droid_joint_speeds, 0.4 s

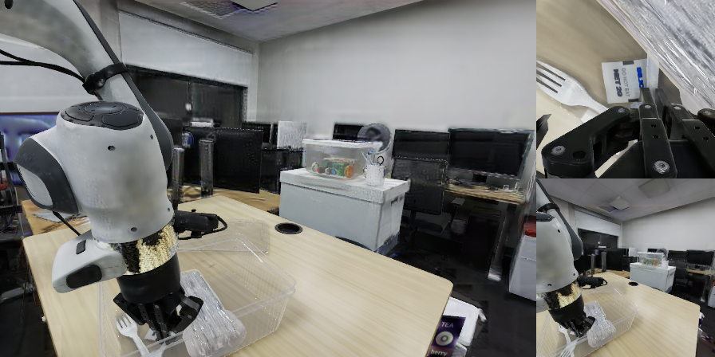R joints -17 6 -24 -151 45 157 75, 330 -282 20, 21 9 -97, 41 -91 0, 8. Camera 141 -597 353, 79 57 -22, 59 -80 5

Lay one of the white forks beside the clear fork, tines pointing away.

[0.11, -0.09, -0.11, -0.02, -0.55, -0.02, 0.52, 1.00]
